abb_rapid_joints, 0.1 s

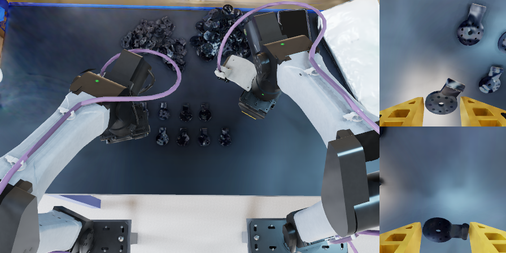R joints 15 95 63 -53 0 -44, 293 -152 64, 8 2 -100, 86 -52 6, 40. L joints -25 84 51 -54 -1 -36, 223 128 60, 5 -1 -100, 19 -98 2, 28. Camera 1 -4 854, 28 0 -96, -1 -100 0
T_ROB_R: MoveAbsJ [15.0,95.2,62.8,-52.8,0.0,-44.0], vmax, fine, tool0;
T_ROB_R: g_MoveTo 39.6;
T_ROB_L: MoveAbsJ [-24.7,84.5,51.4,-53.8,-0.6,-36.1], vmax, fine, tool0;
T_ROB_L: g_MoveTo 28.2;

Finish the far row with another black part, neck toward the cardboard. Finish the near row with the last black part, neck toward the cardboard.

T_ROB_R: MoveAbsJ [22.5,99.0,65.0,-52.6,0.2,-50.1], vmax, fine, tool0;
T_ROB_R: g_MoveTo 27.8;
T_ROB_L: MoveAbsJ [-28.7,89.6,50.1,-49.2,-0.2,-56.0], vmax, fine, tool0;
T_ROB_L: g_MoveTo 15.2;
